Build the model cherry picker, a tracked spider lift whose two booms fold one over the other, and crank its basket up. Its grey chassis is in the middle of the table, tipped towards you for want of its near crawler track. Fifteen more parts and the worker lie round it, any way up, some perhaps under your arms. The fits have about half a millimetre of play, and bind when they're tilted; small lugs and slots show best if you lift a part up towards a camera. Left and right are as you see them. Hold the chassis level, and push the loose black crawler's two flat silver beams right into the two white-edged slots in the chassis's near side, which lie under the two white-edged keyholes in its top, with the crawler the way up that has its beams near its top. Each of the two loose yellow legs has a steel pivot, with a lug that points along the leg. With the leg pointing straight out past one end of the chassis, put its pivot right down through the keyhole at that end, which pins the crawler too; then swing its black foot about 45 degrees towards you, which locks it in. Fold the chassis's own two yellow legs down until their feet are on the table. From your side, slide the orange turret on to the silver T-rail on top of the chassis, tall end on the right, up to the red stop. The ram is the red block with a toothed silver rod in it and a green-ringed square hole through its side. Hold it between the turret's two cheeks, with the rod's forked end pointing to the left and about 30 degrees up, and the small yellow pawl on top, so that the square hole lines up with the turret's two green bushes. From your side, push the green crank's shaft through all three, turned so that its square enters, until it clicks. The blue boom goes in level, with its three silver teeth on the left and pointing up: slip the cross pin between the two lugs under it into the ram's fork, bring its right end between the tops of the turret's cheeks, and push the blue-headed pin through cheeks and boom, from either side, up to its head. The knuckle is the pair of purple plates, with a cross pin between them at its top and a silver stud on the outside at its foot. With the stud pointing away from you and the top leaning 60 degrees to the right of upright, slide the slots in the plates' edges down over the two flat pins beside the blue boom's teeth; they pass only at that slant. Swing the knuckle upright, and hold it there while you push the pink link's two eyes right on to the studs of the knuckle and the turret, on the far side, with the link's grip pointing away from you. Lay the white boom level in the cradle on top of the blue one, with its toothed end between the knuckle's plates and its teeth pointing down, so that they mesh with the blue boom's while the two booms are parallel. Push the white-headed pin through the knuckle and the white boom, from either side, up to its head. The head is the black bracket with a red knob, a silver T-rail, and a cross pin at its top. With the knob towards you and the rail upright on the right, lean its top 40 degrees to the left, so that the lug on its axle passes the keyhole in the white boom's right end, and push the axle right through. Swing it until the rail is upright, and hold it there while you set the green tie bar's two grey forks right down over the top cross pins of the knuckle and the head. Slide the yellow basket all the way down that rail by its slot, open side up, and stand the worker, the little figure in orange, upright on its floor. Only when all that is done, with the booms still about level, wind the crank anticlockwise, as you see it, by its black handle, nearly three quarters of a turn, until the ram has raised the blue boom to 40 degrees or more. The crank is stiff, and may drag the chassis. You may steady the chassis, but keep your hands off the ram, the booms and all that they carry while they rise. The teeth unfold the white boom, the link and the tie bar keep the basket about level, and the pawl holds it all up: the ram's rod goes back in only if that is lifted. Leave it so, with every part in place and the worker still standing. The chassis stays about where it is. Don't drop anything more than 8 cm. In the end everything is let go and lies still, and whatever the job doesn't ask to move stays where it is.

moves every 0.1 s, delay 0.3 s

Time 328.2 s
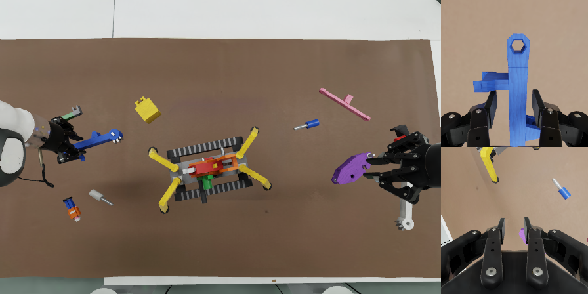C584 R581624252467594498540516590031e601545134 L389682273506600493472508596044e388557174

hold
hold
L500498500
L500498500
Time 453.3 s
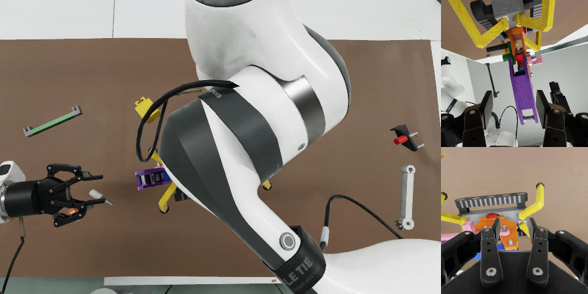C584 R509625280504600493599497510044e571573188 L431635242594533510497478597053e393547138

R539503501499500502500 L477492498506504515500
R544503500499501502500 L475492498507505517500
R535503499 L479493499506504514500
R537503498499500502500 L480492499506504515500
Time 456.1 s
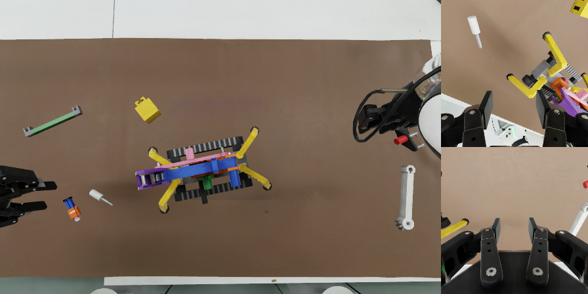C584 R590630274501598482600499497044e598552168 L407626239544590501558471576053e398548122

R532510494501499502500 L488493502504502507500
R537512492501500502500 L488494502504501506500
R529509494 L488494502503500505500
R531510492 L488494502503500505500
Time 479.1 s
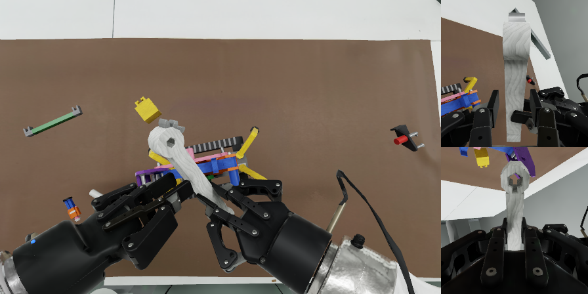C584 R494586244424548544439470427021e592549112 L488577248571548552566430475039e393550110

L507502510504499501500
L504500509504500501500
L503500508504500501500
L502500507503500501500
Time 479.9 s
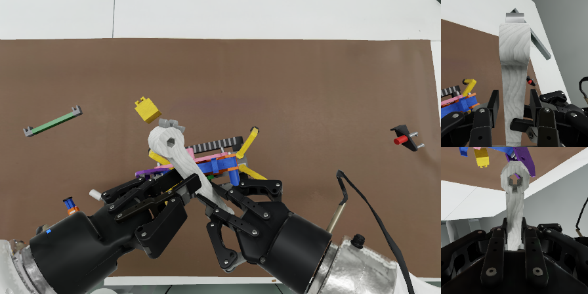C584 R494586244424548544439470427021e592549112 L490578250571548552567430473039e394550113

hold
hold
hold
L498500500
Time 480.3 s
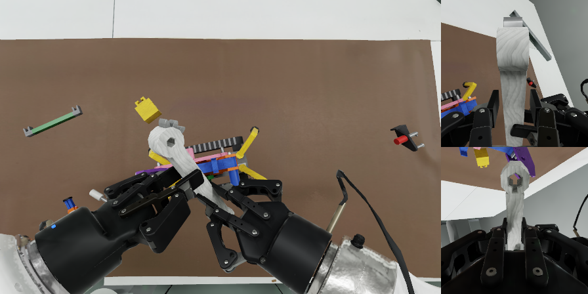C584 R494586244424548544439470427021e592549112 L491578251570547553567431472039e395549114

L498500500
L498500500500499500461
L498500500500499500461
L498500499500499500462
L499501499500500500475
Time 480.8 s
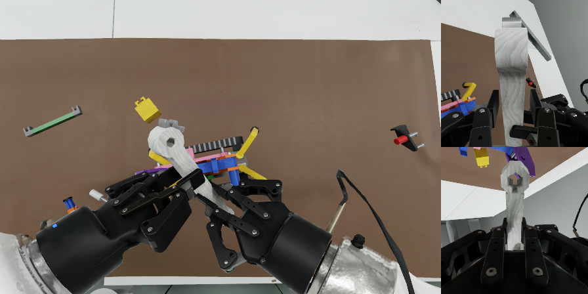C584 R494586244424548544439470427021e592549112 L491578251570547553567431472038e395549114

L499501498500500500476
L499501498500500500476
L499501498
L499501498
L499501498
L499501498
L499501498
L499501498
L499501498
L499501498
L499501498
L499501498
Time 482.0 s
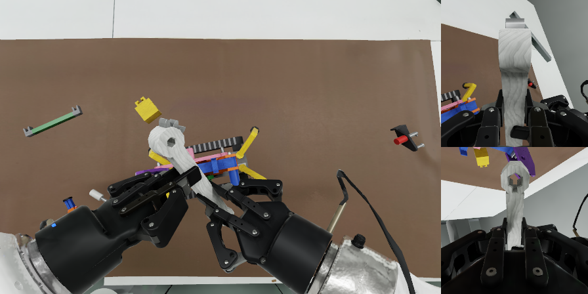C584 R494586244424548544439470427021e592549112 L490578251570547554567431473024e395549114

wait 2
R500500500500500500515
R500500500500500500515
R501500501500500500515
R501500501500500500509
L500496501
L500495501
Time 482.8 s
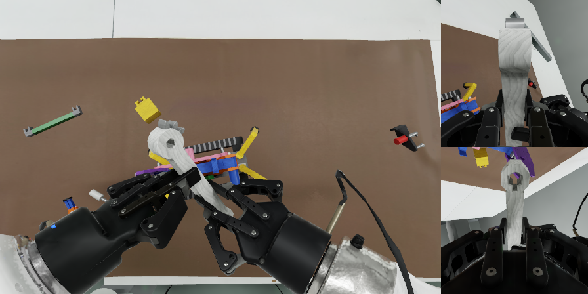C584 R493585244424548544439470427036e592549112 L490579251570547553567431473024e395549114

L500496502
L500497502
L500498502
L500498502
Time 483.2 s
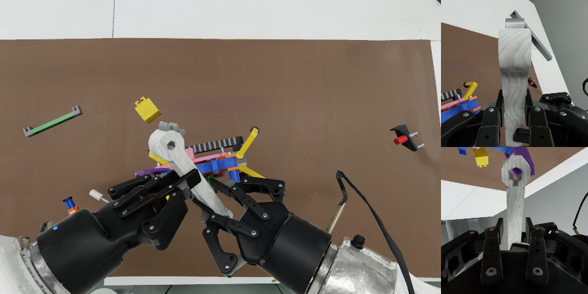C584 R494585244424548544439470427036e592549112 L490579251570547554567431472024e395549113

L500498502
R507497496 L500498502
R514492492 L500498502
R525485485 L500499502
R534480478
R544482475502497493500
R551488474504494487500
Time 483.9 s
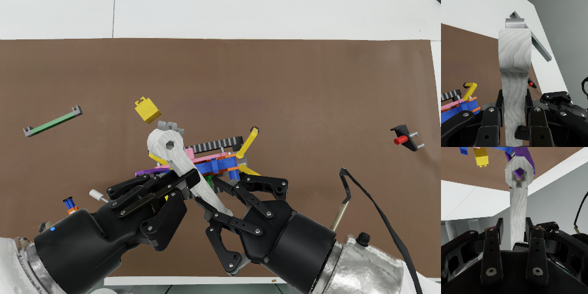C584 R496583245423547543440468427036e593549110 L490578251570547554567431472024e395549113

R541495479503496488500
R543502486504494485500 L503503501494497496490
R545509491504492483500 L504505501488494493490
R540511495504493484500 L504505502487493493490
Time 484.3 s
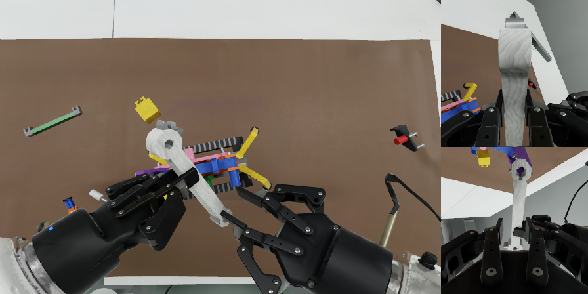C584 R507576240423551540442473423036e595551104 L490578251570547554567431472024e395549113

R543510499505491485500 L505507502486493493490
R545511501505490484500 L506509502485492493490
R545510502505489485500 L507510503485492493490
R547511505505489485500 L508511503484492493490
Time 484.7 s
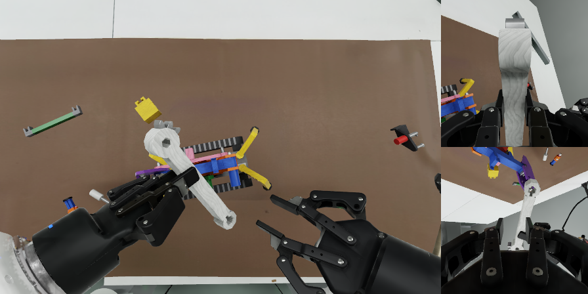C584 R518578238428559535446482418036e597553101 L490578251570547554564425483024e395549113

R547512507505488485500 L509511504484493493490
R547515509505488485500 L509512504484493493490
R534512509503491488500 L508509504488495495490
R533514512503491489500 L508510504488494496490
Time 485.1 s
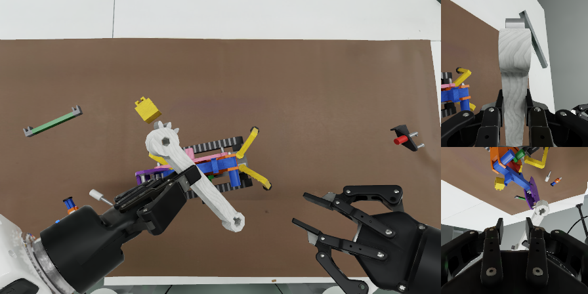C584 R531581238432567530453492412036e597552101 L491581251569550552558419500024e397549114

R535517514502489488500 L508511504487494495490
R542520516502487486500 L509513504485493495490
R534516515502490489500 L507511503488495496490
R534518516501490489500 L508512504487494496490
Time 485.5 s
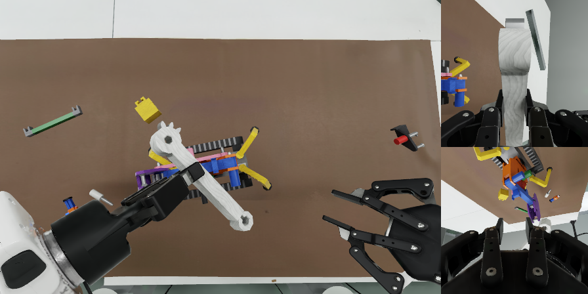C584 R542585239436572527461499408036e598551103 L492583252569551551553416513024e399549115

R536521516501489488500 L508513504486493496490
R541524516502487487500 L509514504485492495490
R533518515501489490500 L507512504488494497490
R533520515501488490500 L507513504488494497490
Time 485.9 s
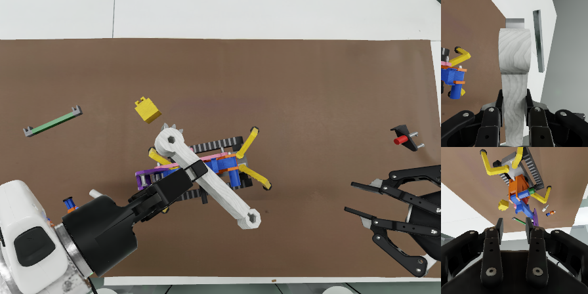C584 R552589242441578522470504405036e599549108 L493585252569554549547416527024e400549116

R535523515501487488500 L507514504486494497490
R540527516501485487500 L508516504484492496490
R541531517500484486500 L509518505483491496490
R541534518500483486500 L509519505482490496490
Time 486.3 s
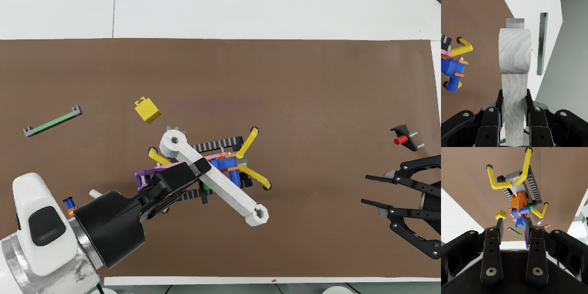C584 R562595244445582517481507402036e599548114 L494588253569556547540417540024e402548118

R536533518500484487500 L509518505484491496490
R532536517499482487500 L508519505483490496490
R530539516499480486500 L508521505481489495490
R524533513499483488500 L507518504484491496490
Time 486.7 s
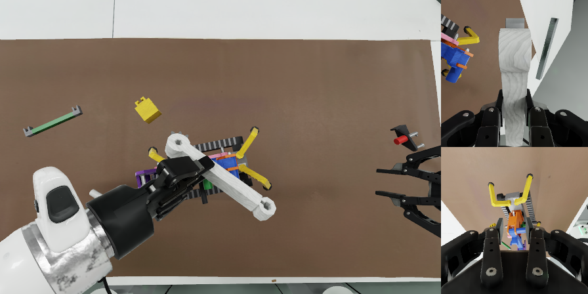C584 R573604248453588510496510401036e600546121 L496592254567559544531423556024e403548120

R517537512499485490500 L507518505484491497490
R511541510499486491500 L507518505484491497490
R508542509499487491500 L507517504484491497490
R505532509500491493500 L507519504482489496490
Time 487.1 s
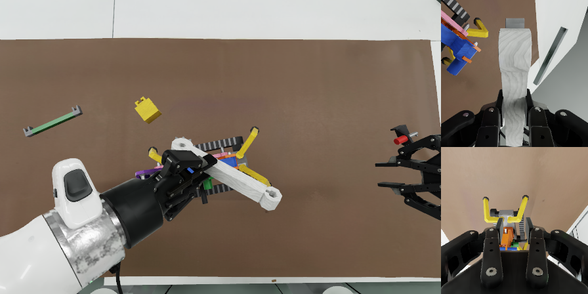C584 R579614250460592503512508401036e601545129 L497597255566562542520431570024e405548122

R503522507501494494500 L507521505480487495490
R503513505501496495500 L506523505478485495490
R503507503502497495500 L505524505478484495490
R503506503502497495500 L504523505478483495490
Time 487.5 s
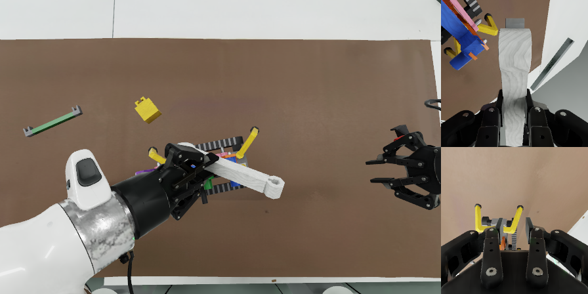C584 R580622252463593498520505402036e601545134 L498601255565565539508443582024e406548125

R503506503502497496500 L503522504478483495490
R501505503501497497500 L501520503478482496490
R500505502 L500519503478482496490
R501504501 L498517502479481496490
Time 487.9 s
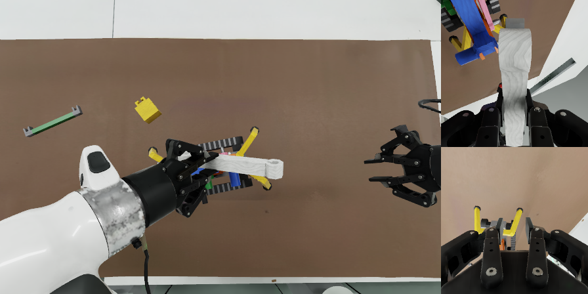C584 R581623252466594498522506403036e601545135 L498608257563569536490462592024e408547128

R501503501 L496517502479481496490
R501502501 L492516501480480496490
L489515501481479496490
L487512499486485498490
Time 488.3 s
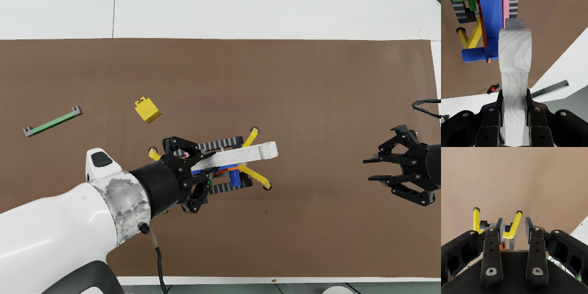C584 R581624252467594498524506403036e601545135 L497612257560573534470482594024e409548130

L487510497491491500490
L487509495495495501490
L487508494496497502490
L486507493497497502490
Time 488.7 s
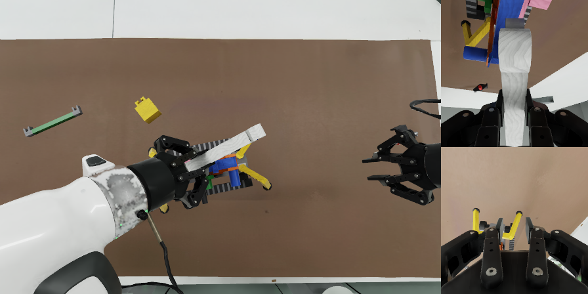C584 R581624252467594497524506403036e601545135 L494614259558575533454497589024e410548131

L485506492497497502490
L484506491498497502490
L486505490498498502490
L489504489498498502490
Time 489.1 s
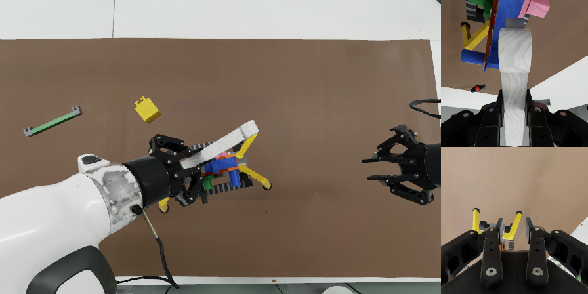C584 R581624252467594497524506403036e601545135 L491615259558575532452498588024e410548131

L492503489498499502490
L493503490
L494503490
L494504491
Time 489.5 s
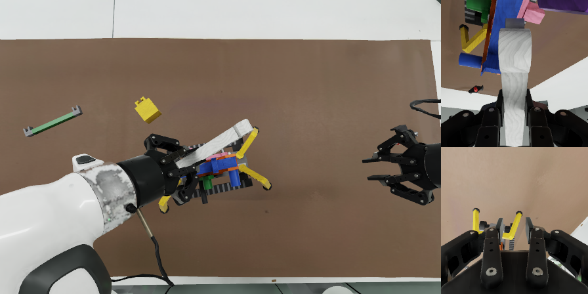C584 R581624252467594497524506403036e601545135 L489615259557575533452499588024e410548130

L494503492
L495502494
L497501497
hold
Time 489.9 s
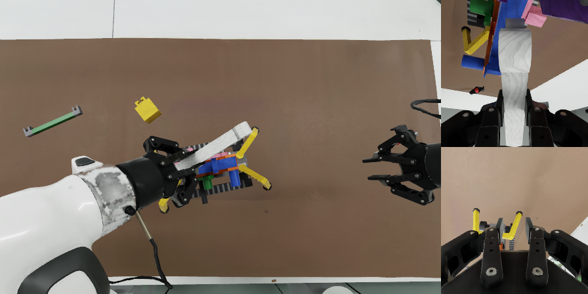C584 R581624252467594498524506403036e601545135 L489616258556576532452499587024e410548129

hold
hold
L501501502
L501501502
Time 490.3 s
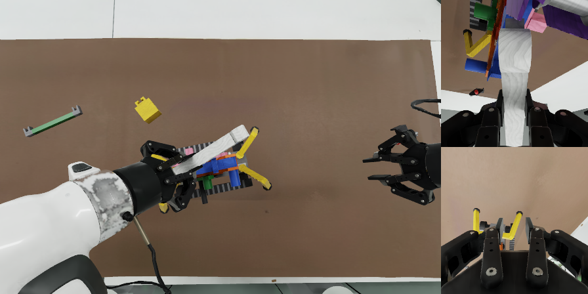C584 R581624253467594498524506403036e601545135 L488616256556577532451499587024e410548127

L501500501
L502500501
L502500501
L502500502
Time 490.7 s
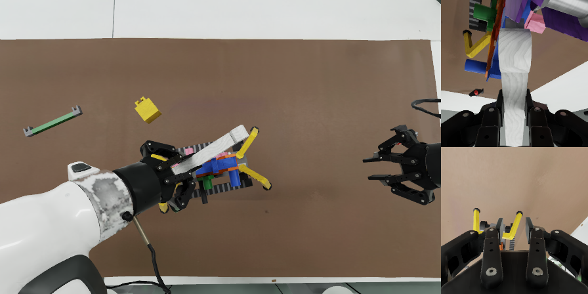C584 R581624252467594498524506403035e601545135 L487616257555577532451499587024e410548127

L502500502
L502500502
L502500502
L502500502
L502500502
L502500502
L502500502
L502499501
L501499501
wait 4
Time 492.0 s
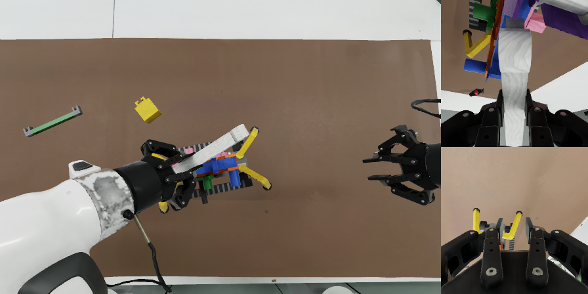C584 R581624252467594497524506403035e601545135 L488616257556577532451499587024e410548127

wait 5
L499502501500499501490
L498503502500498502490
L498504503499497503490
L498505504499496503490
L499504504500496502490
L500503504
L501501504
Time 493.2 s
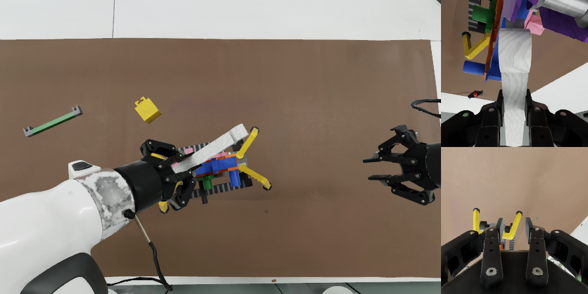C584 R581624252467594497524506403035e601545135 L487617257553579532450499586024e410548127

L500501504
L500500504
L500500504
L500501503
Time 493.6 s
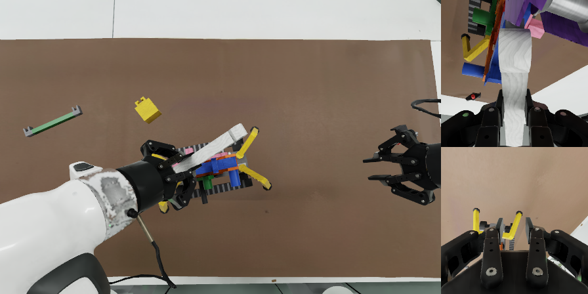C584 R581624252467594497524506403035e601545135 L487618257552579532449499586024e411548128

L500501502
hold
hold
hold
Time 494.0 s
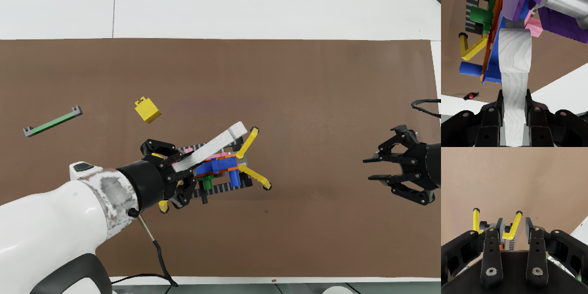C584 R581624252467594497524506403035e601545135 L487617258552579534448498585024e411548128

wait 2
L498500499
L496500499
L495500498
L493500498
L492500497
L490500497
L491500496
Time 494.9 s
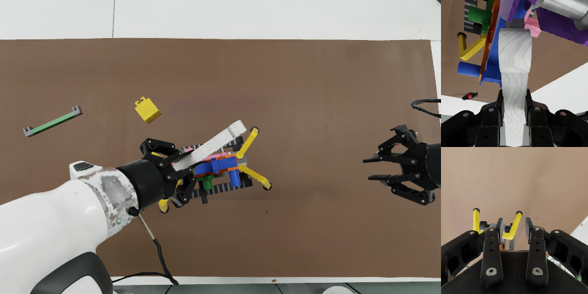C584 R581624252467594497524506403035e601545135 L487618258551579534447498585024e411548128

L493500495
L494500494
L495500494
L495500494
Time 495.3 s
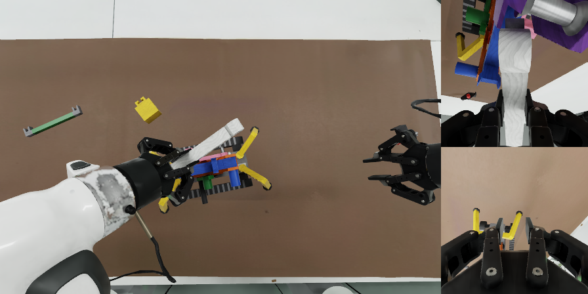C584 R581624252467594497524506403035e601545135 L485618259551579534446498584024e411548128

L495500494
L496500494
L497499494
L499498493
L500497494
L501497495
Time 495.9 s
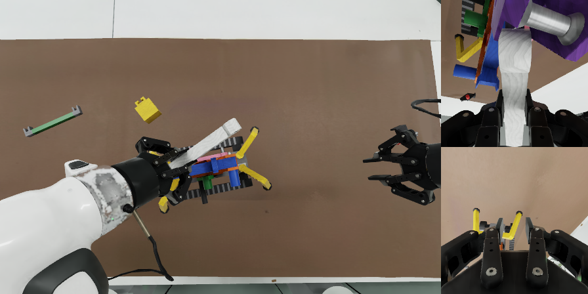C584 R581624252467594497524506403035e601545135 L484618259551579534447498585024e411548128

L501498497
hold
hold
L501501501
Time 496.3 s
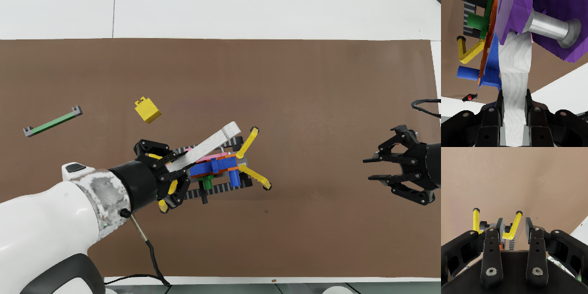C584 R581624252467594497524506403035e601545135 L484617257551579534447497585024e411548126

L501501501
L501501501
L501501501
L501501501
L501501501
L501501501
L501501501
L501501501
L501501501
L501501501
L500501503
L499501505
L498501506499503500490
L497501506499506500490
L498500505500508500490
L499498505500510499490
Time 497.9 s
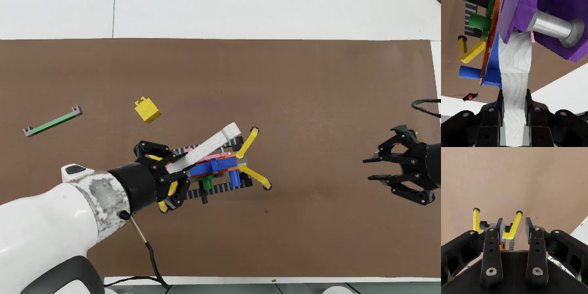C584 R581624252467594497524506403035e601545135 L484618257551579534448498585024e410548126

L498498504500511500490
L497498503500511500490
L496499502500511500490
L495499502500511500490
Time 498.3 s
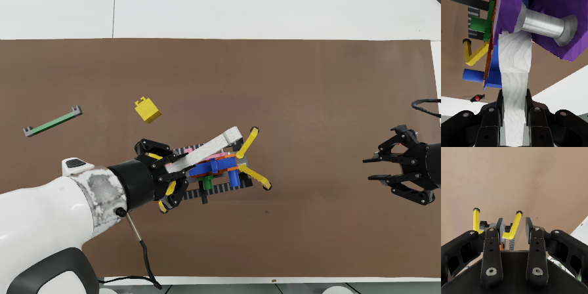C584 R581624252467594497524506403035e601545135 L484618257555579528456499590024e410548128

L494499501501512501490
L493499501501512501490
L492499500501511501490
L491500500500511501490
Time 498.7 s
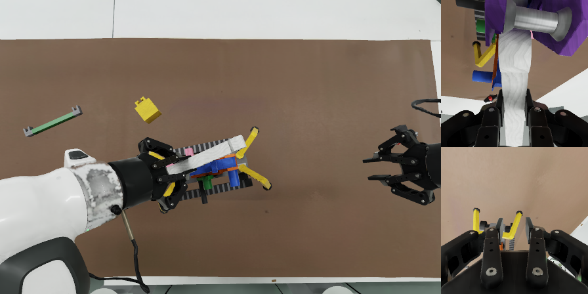C584 R581624252467594497524506403035e601545135 L485618255558579521467499594024e408547130

L490500500500510501490
L489501500500509501490
L487502500500505501490
L485503501500501502490
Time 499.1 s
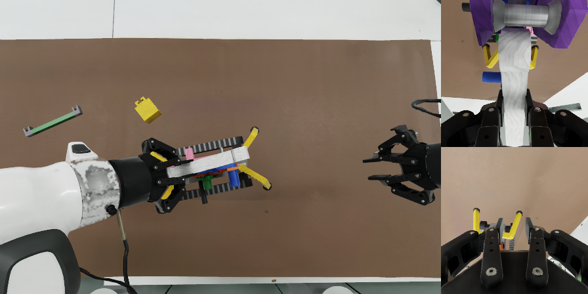C584 R581624252467594497524506403035e601545135 L486617253561578515478499598024e408547131

L482504501
L480504501
L477504501500498503490
L475505500500498503490
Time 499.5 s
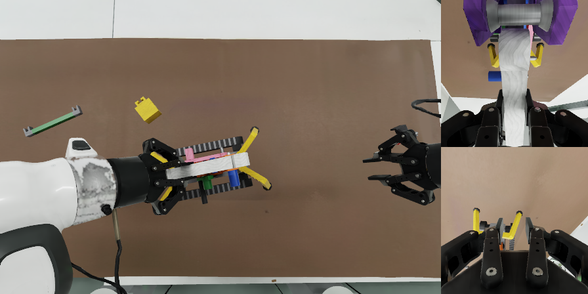C584 R581624252467594497524506403035e601545135 L486617252562578512482499598024e407547132

L475505500500498503490
L475505499501498504490
L476506499501499504490
L476507499501499504490
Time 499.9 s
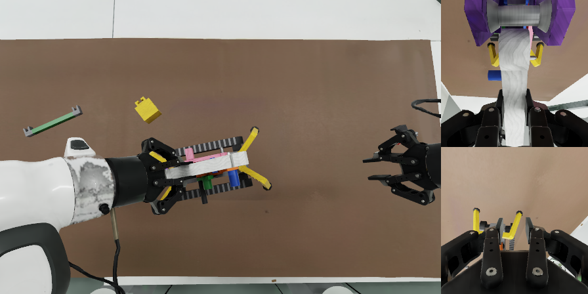C584 R581624252467594497524506403035e601545135 L485616252563577512481500598024e407547132

L477507499501499504490
L477507499501499504490
L477507499501499504490
L477507499501499504490
L480508500501499505490
L484508500501499506490
L487508500500499507490
L490508501500499508490
